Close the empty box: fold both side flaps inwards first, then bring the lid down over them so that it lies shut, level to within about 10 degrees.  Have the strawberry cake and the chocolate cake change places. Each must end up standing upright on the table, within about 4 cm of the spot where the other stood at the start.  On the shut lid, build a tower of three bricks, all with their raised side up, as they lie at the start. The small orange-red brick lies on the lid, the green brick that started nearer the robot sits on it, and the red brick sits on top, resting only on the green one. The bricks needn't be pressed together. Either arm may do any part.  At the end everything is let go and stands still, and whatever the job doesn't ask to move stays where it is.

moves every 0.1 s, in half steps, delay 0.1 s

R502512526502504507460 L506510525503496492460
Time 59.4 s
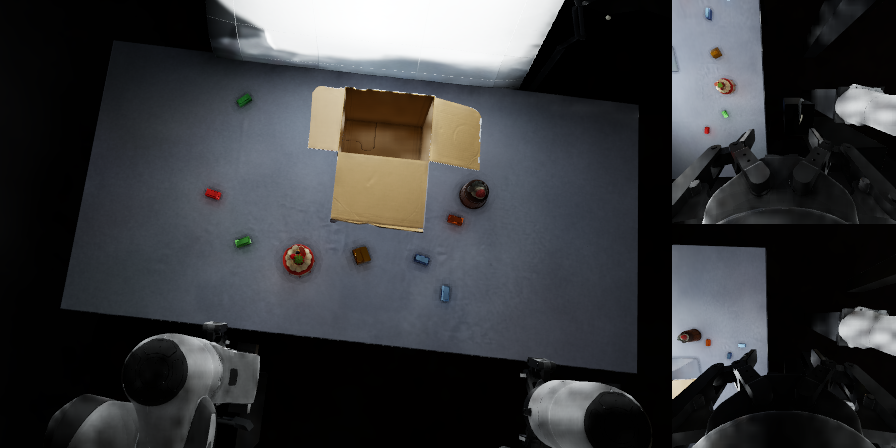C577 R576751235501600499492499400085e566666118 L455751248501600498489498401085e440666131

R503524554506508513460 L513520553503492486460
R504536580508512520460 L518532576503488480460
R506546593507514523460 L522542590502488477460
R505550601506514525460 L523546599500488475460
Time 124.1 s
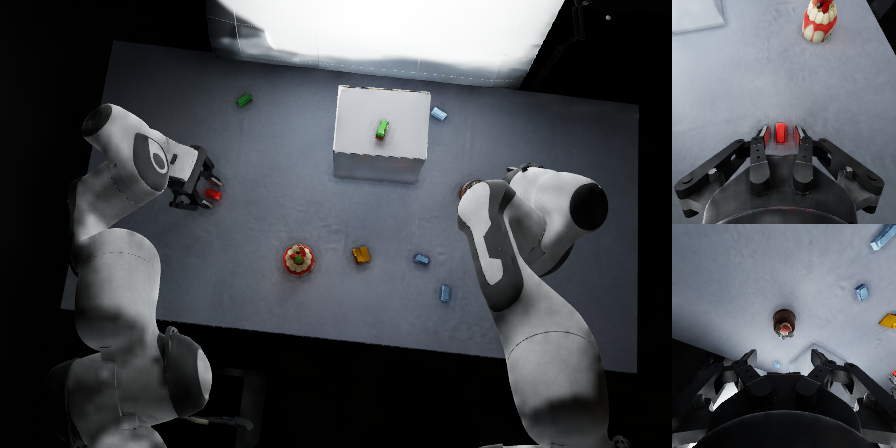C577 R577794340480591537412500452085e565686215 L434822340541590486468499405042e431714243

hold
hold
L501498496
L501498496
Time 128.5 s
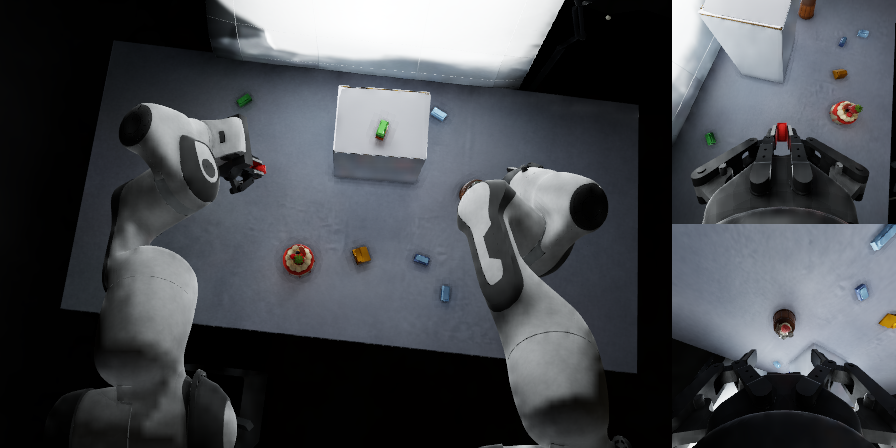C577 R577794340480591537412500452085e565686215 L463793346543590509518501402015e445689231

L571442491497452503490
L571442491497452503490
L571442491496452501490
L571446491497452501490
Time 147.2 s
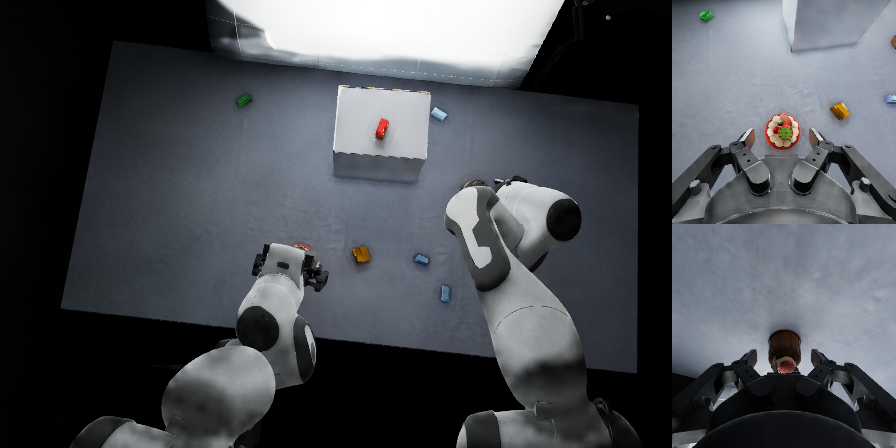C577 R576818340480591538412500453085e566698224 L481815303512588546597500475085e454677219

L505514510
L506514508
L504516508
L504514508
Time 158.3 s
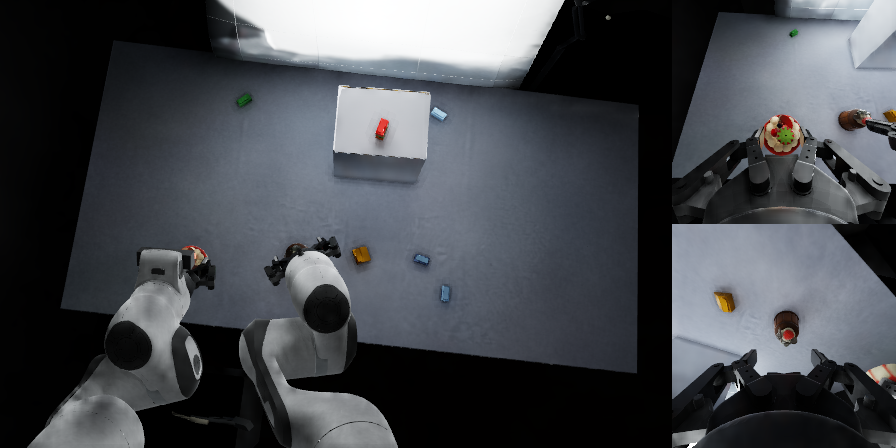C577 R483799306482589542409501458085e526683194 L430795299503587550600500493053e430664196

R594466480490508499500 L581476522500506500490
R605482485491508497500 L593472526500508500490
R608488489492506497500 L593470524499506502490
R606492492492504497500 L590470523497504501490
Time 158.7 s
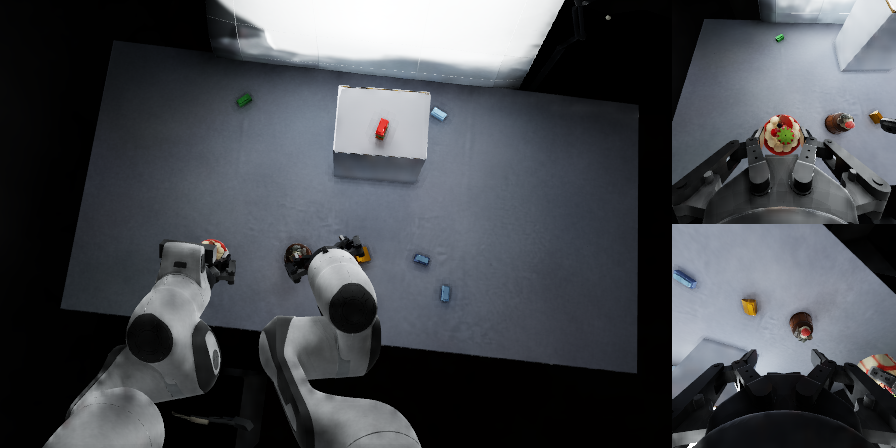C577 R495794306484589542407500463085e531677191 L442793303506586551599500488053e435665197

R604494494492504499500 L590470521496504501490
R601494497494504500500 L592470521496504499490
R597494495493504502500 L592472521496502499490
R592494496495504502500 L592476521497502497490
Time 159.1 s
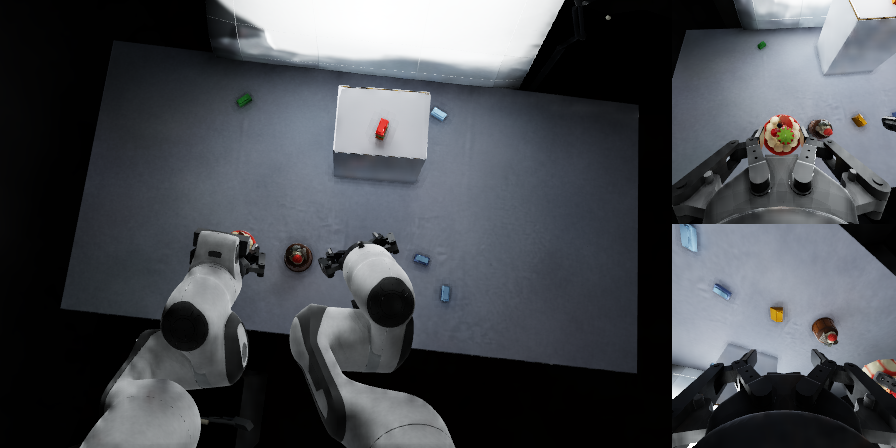C577 R511793308487590541406502466085e537675192 L456791307508586550598501483053e443665199

R591494495495504502500 L595480520497502497490
R591494495495504502500 L596482523497504497490
R590494497495504502500 L595488525496504499490
R590494497496504505500 L594494528494504498490
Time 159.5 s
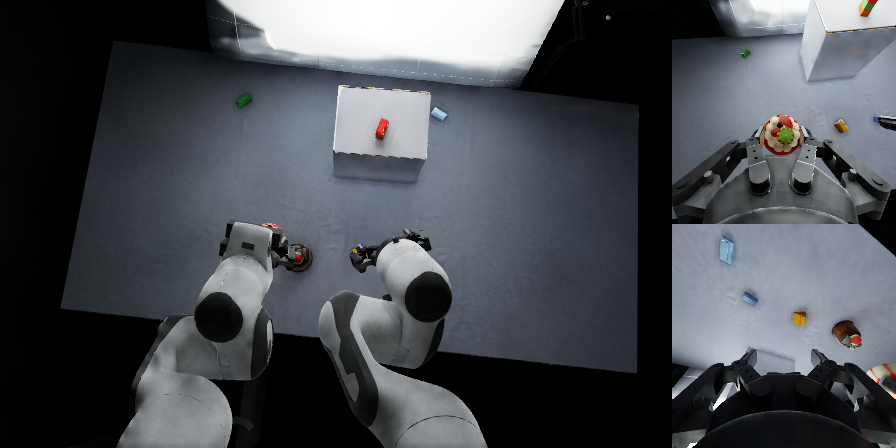C577 R525793310488590542405502469085e543673194 L470789310510586550598501479053e450665200

R590494497496504505500 L595500531494504498490
R590494497496504505500 L595502531494504498490
R589494499495504502500 L594502533496504499490
R585494498494502504500 L594502533496504499490
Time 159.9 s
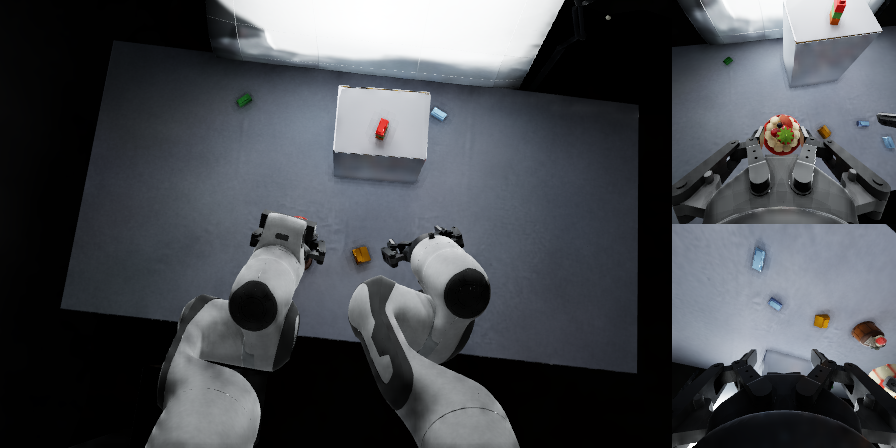C577 R540793312490590542404502472085e548672195 L484788313512586550597501474053e456666201

R583494499494502504500 L596502533496504499490
R583494499494502506500 L596502535
R584494502494504506500 L596502535496502499490
R583494504495504507500 L596502535496504499490
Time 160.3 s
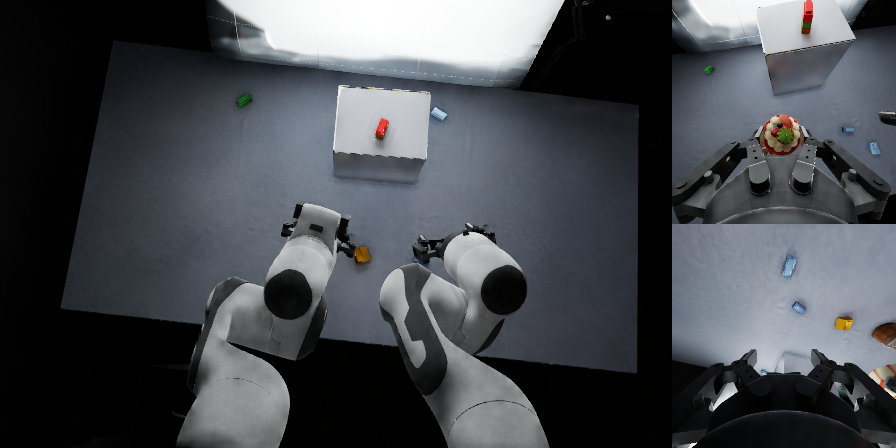C577 R555792313492590543403503475085e553672197 L498789317515586549595501470053e463669204

R582494507495502507500 L596502535
R581494511496502505500 L593502537496504501490
R580494513496502505500 L595500537496502501490
R581494516496504505500 L597500538496504501490
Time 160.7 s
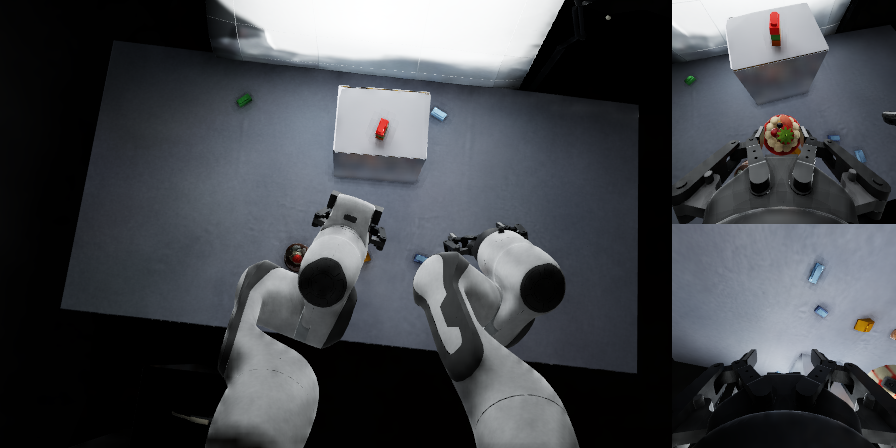C577 R570792314493590543403503478085e557672198 L512789321517586548594501465053e469673207

R581496516495504507500e537506515 L597500538
R585498517495504507500e538508519 L597500538496502499490
R588502520496502505500 L597500538496502499490
R588504520494502504500 L595500537496502499490
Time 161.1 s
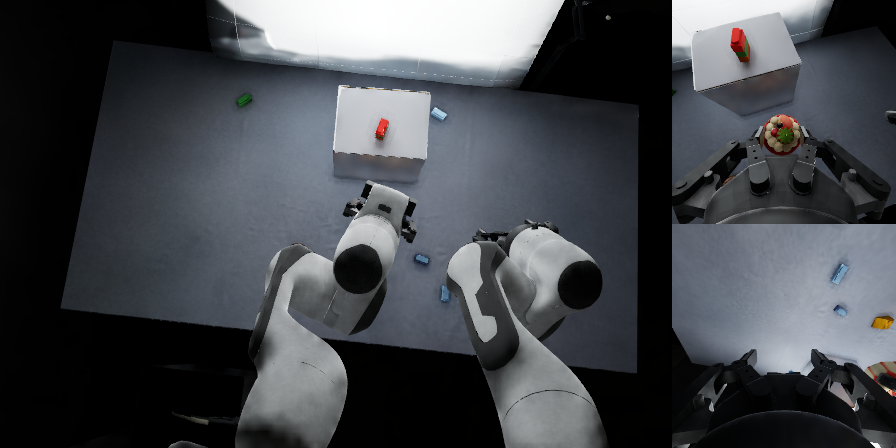C577 R583790316494590543402502481085e562672199 L527789325519586547592501461053e475677210

R588506522494502504500 L597502538496502499490
R587508524494504504500 L601502537496502499490
R587508524497504503500 L601502537496502499490
R591508525497504503500 L603508538496502499490
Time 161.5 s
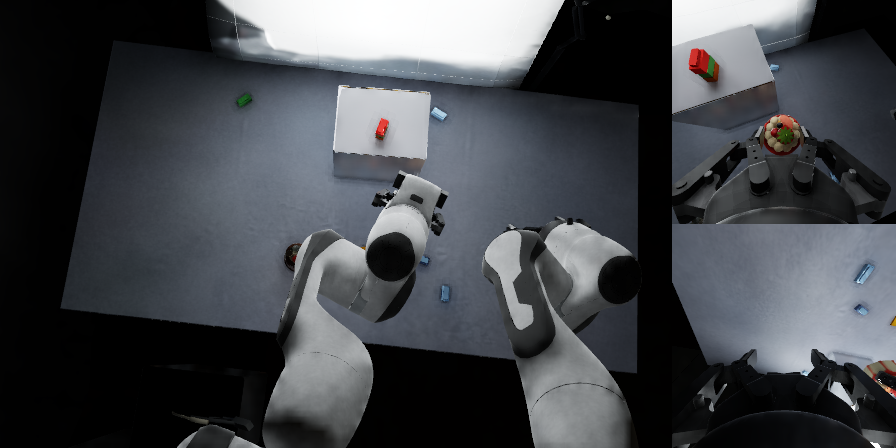C577 R597790318494590543401502484085e567673202 L540789328521586546590501457053e480682213

R591508525497504503500 L601514539496504499490
R593506526496504505500 L599518538
R593506526496504505500 L596528540496502499490
R595506525496504505500 L596534542496502499490
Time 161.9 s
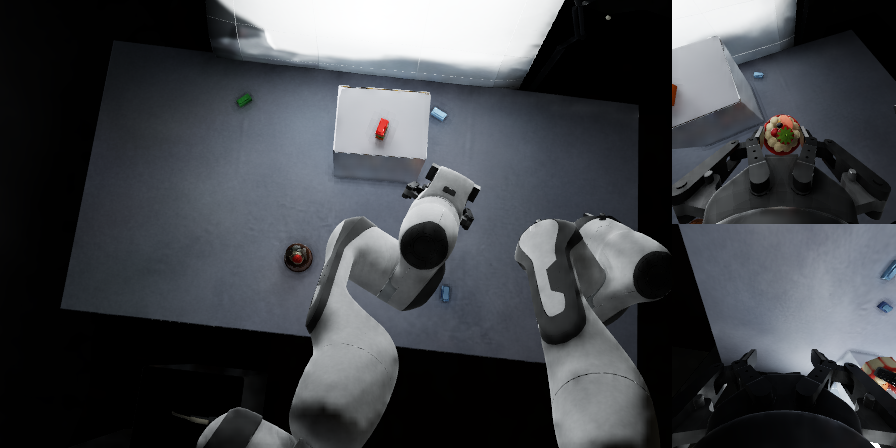C577 R611789320496590543401502487085e571676205 L554792332523586545588501452053e486690217

R595506525497502503500 L594540541496502499490
R567508521 L590546540496502499490
R536508517 L587552541498502499490
R510508514496498505500 L584554540499502497490
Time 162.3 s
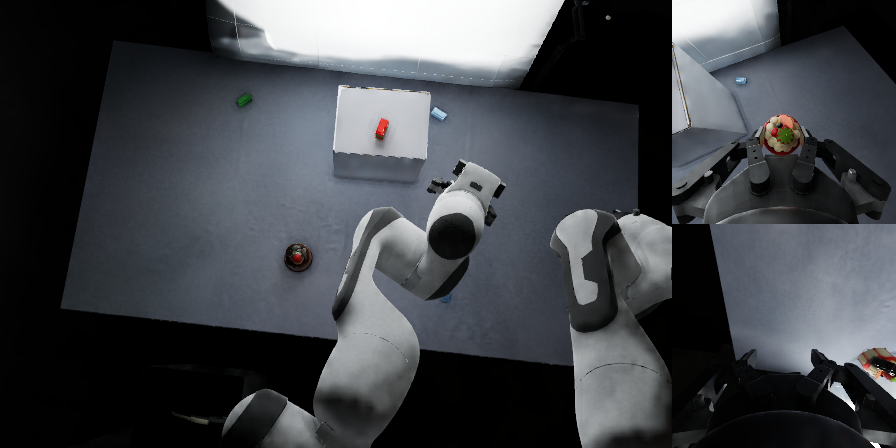C577 R624789321497590543401502490085e574678208 L567798335525587543586501448053e492701221

R498508512496498505500 L562560534
R497506509496498505500 L543560530
R497506508 L523556525
R501504504 L516544522497494497490
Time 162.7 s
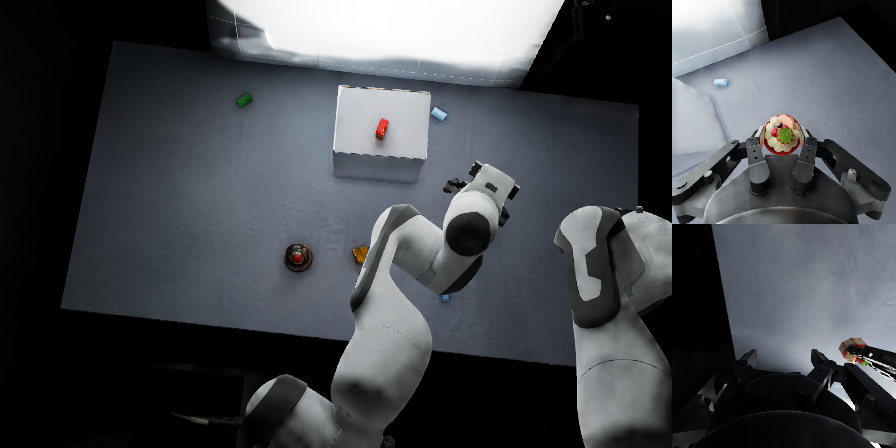C577 R625790323496590543401501489085e575679209 L575809337526587543584502446053e496713225

R503504503 L512530521497494497490
R504502501 L510518520498494495490
L508512520498492495490
L504508518498492495490
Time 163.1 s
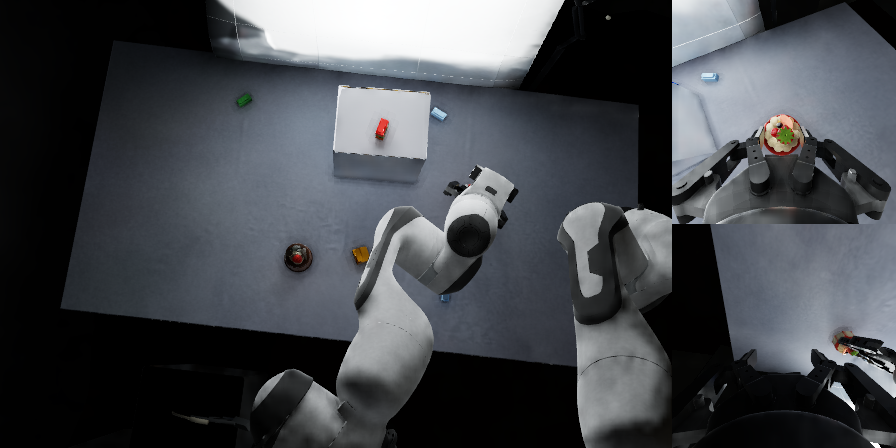C577 R625790323495591542401500488085e575680210 L576816338525587542584503445053e497719226

L503506516498492495490
L503506516498492495490
L500506517498492495490
L500504517498492495490
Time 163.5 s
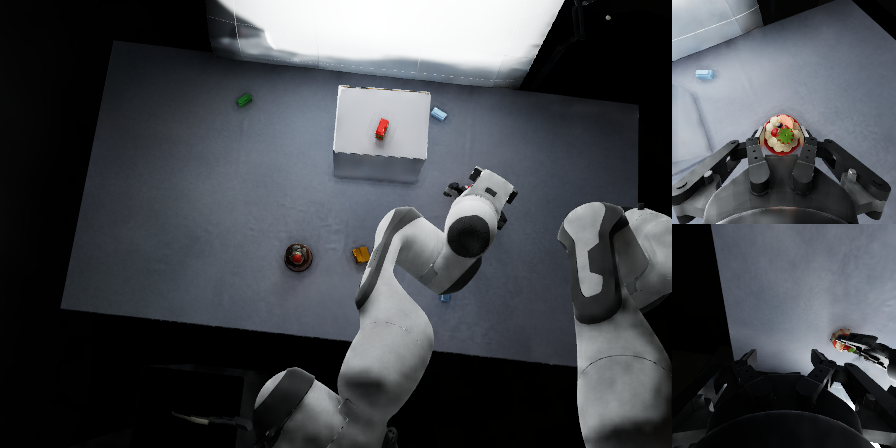C577 R625790323495591542401500488085e575680210 L576819338525587542583503445053e498721226

L500500517498492493490
L501498515498492495490
L499498515498492495490
L499498515498492495490
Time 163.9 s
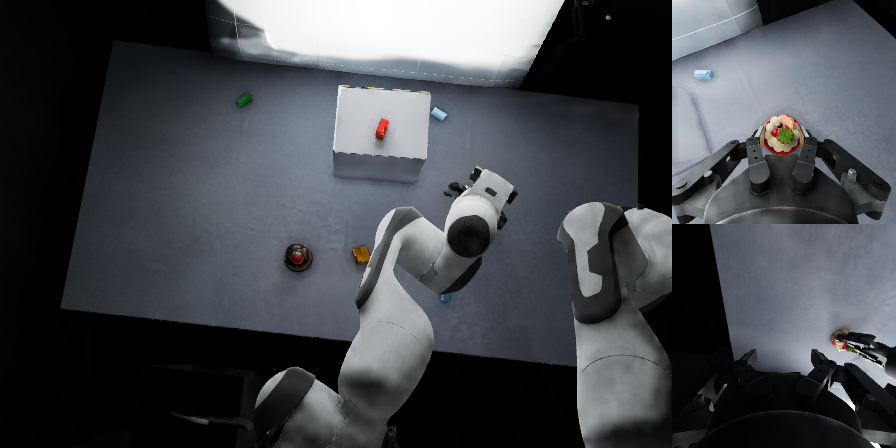C577 R625790323495591542401499489085e575680210 L577819338525587542583503445053e498722227

L499498515498492495490
L498498512498492495490
L499498508499496497490
L499500504
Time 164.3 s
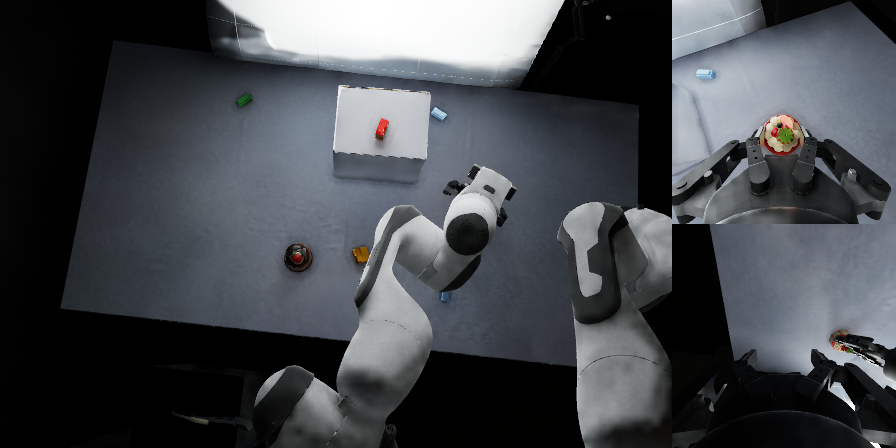C577 R625790323495591542401499489085e575680210 L577819339526587543585501447053e497723227

hold
hold
hold
hold
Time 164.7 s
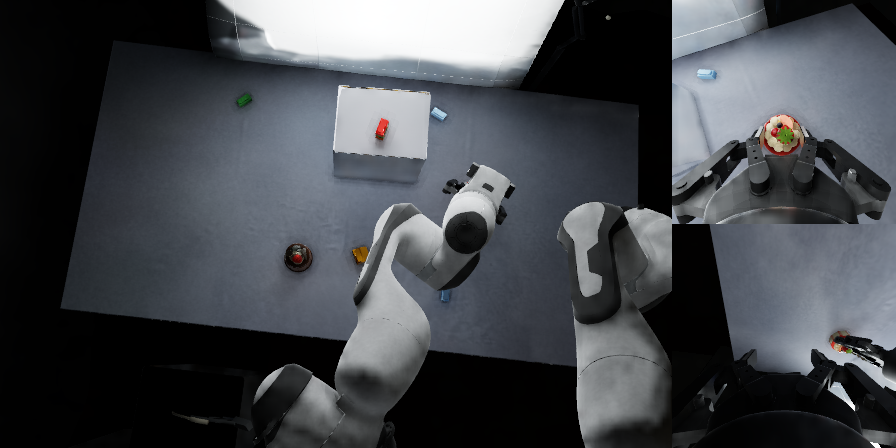C577 R625790323495591542401499489085e575680210 L577819340526587543585500448053e497724228

hold
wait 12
L501498498498500499532
L501498498498500499532
L499498497500500500532
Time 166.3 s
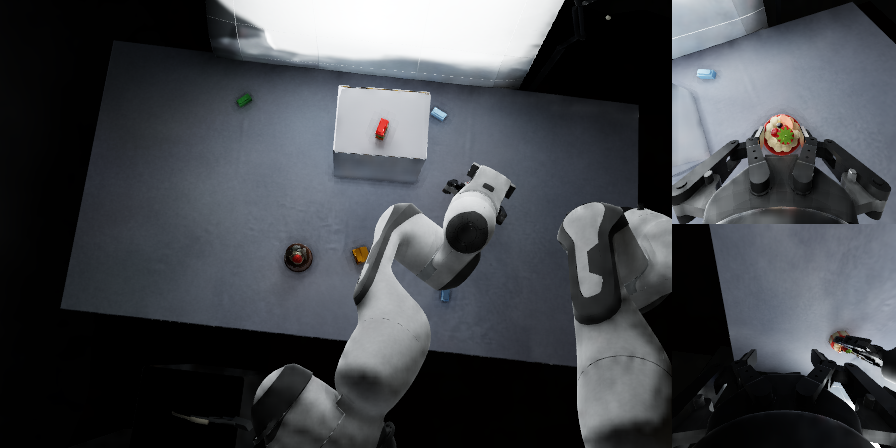C577 R625790323495591542401499489085e575680210 L577819340526587542585500448056e497724228

L500496500500500500525
L497496503500500500516
L497496503500500500508
L497496503
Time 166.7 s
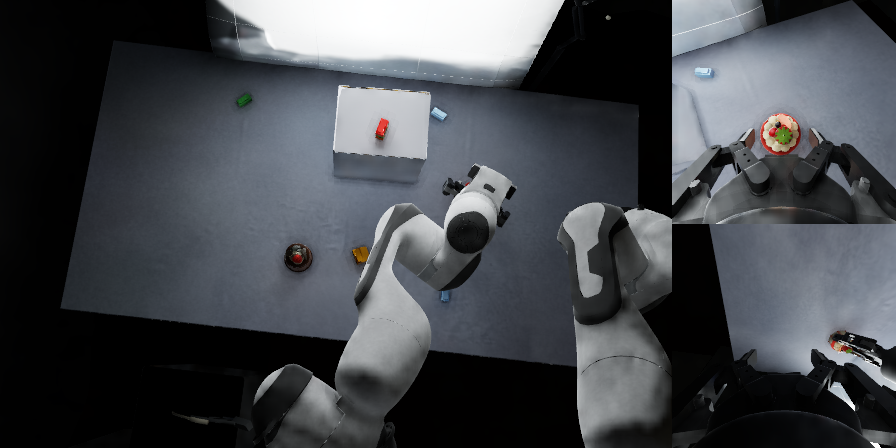C577 R625790323494591542401499489085e575680210 L577819339526587542585500448085e497724228

L497496503
L497498503
L497500501
hold
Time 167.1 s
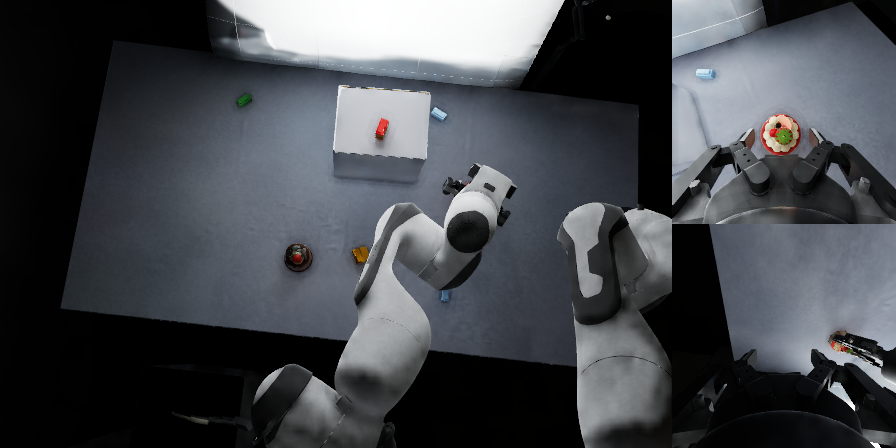C577 R625790323494591542401499489085e575680210 L577819340526587542585500448085e497723228

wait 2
L496476494
L493450489
L489428483
L485414476
L483412471
L483414464
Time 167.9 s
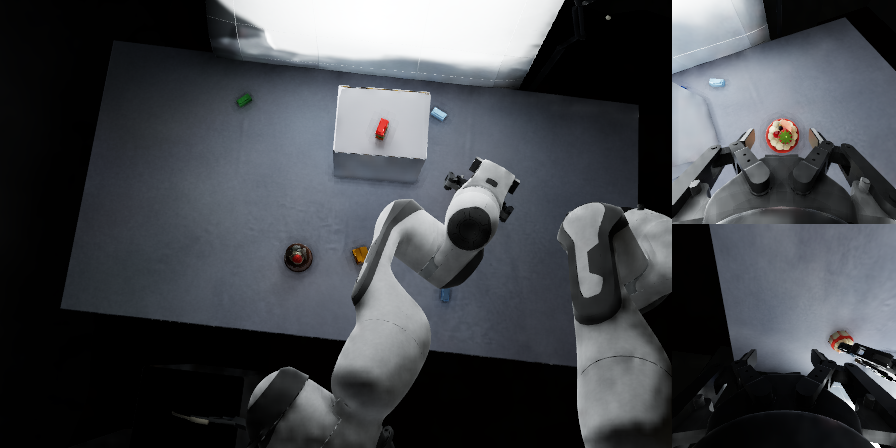C577 R625790323495591542401499489085e575680210 L576809340526586543585500448085e496717226

L481416462
L481420462
L484446467
L486470474
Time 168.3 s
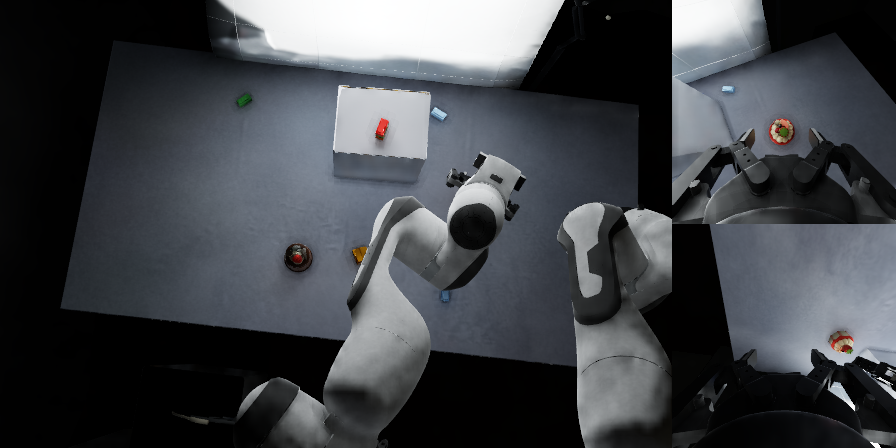C577 R625790323495591542401499489085e575680210 L575796337527587542585499448085e494706223

L488492481
L490506486
L493508489
L498504493
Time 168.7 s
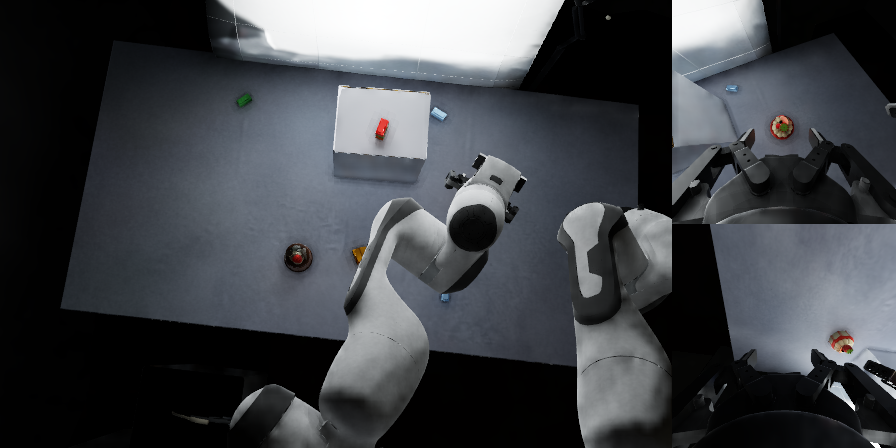C577 R625790323495591542401499489085e575680210 L573794335526587541585500448085e493702222

L501496496
L504492501
L503492503
L503496503
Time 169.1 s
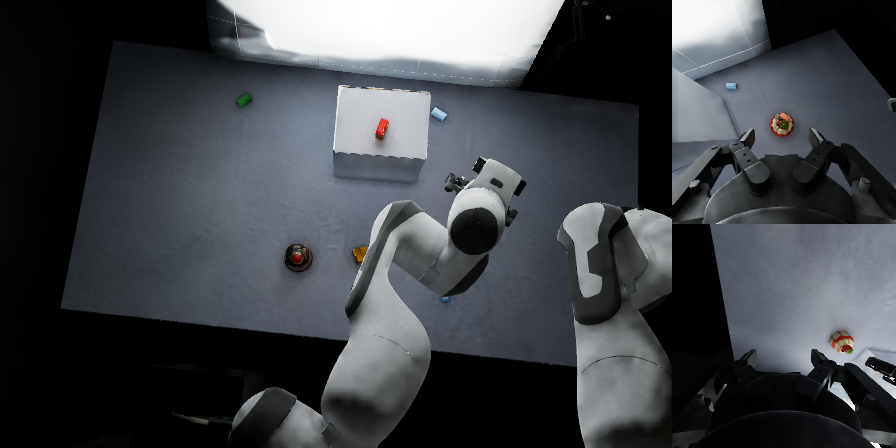C577 R625790323495591542401499489085e575680210 L573794334525588541585501447085e493702221

hold
hold
hold
hold
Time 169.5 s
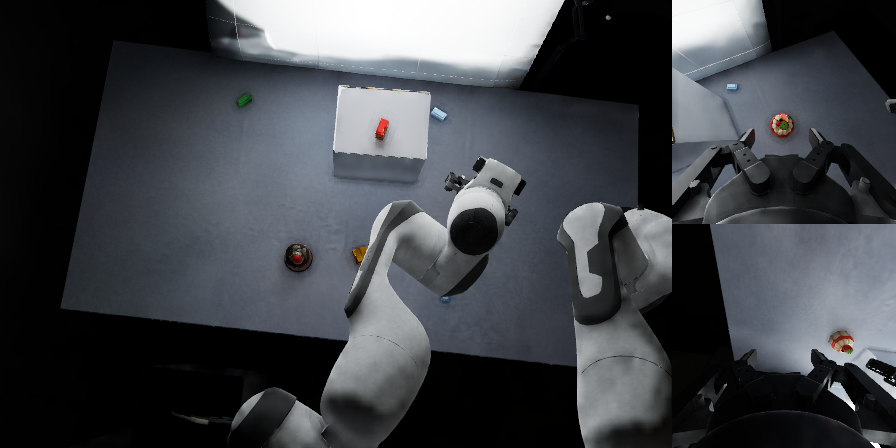C577 R625790323495591542401499489085e575680210 L573794334525587542585501447085e493701221

hold
hold
hold
hold
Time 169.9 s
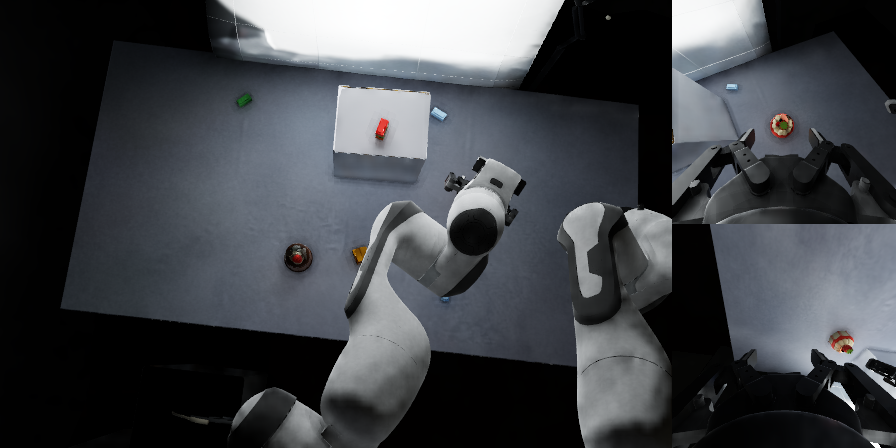C577 R625790323495591542401499489085e575680210 L573794334525587542585500448085e493701221

hold
hold
hold
hold
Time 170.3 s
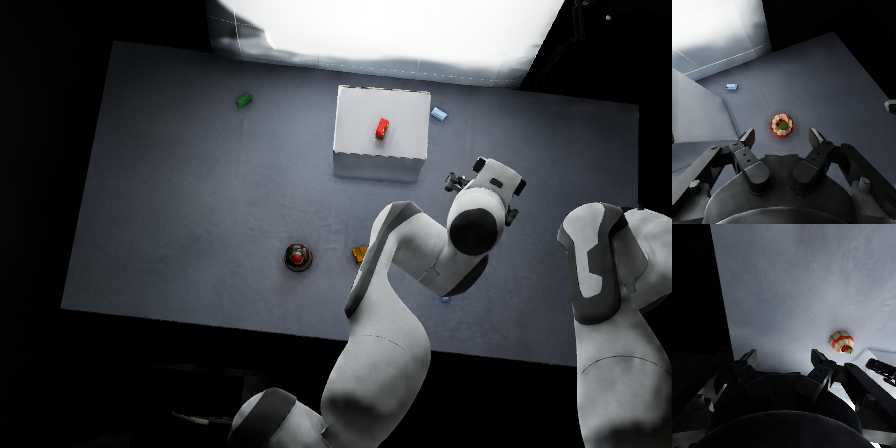C577 R625790323495591542401499489085e575680210 L573794334526587542585500448085e493701221

hold
hold
hold
hold
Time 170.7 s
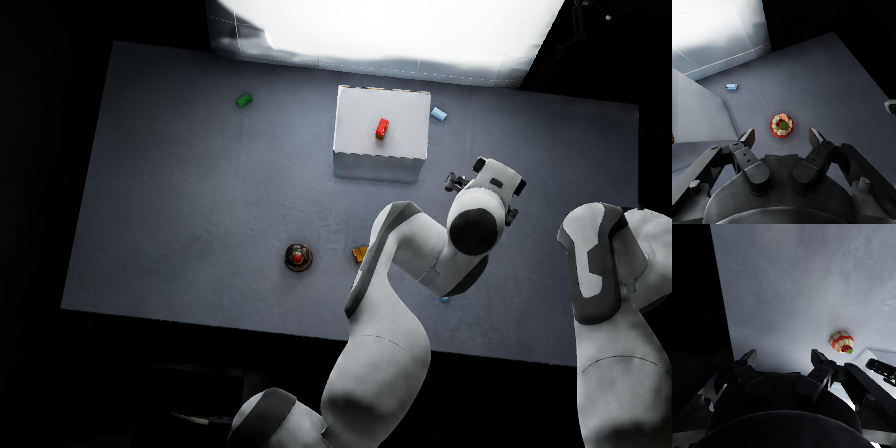C577 R625790323495591542401499489085e575680210 L573794334526587542585500448085e493701221

done
